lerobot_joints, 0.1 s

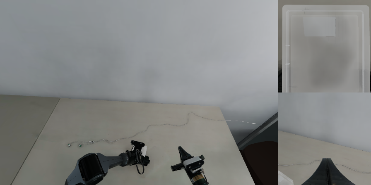R joints 17 36 -10 -13 -13 9, 241 -218 257, 93 34 -12, 35 -94 5, 0. L joints -50 118 -65 22 30 -61, 268 -4 13, 32 -7 -94, -21 -98 0, 97. Camera -60 -3 964, 69 1 -72, 5 -100 3
{"right_j1.pos": 17.4, "right_j2.pos": 36.2, "right_j3.pos": -10.1, "right_j4.pos": -13.5, "right_j5.pos": -12.7, "right_j6.pos": 9.0, "right_grip.pos": 0, "left_j1.pos": -49.7, "left_j2.pos": 117.8, "left_j3.pos": -65.1, "left_j4.pos": 21.8, "left_j5.pos": 29.7, "left_j6.pos": -61.5, "left_grip.pos": 98}

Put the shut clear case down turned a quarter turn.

{"right_j1.pos": 17.4, "right_j2.pos": 36.2, "right_j3.pos": -10.1, "right_j4.pos": -13.5, "right_j5.pos": -12.7, "right_j6.pos": 9.0, "right_grip.pos": 0, "left_j1.pos": -50.2, "left_j2.pos": 117.8, "left_j3.pos": -65.7, "left_j4.pos": 22.0, "left_j5.pos": 31.0, "left_j6.pos": -62.4, "left_grip.pos": 86}
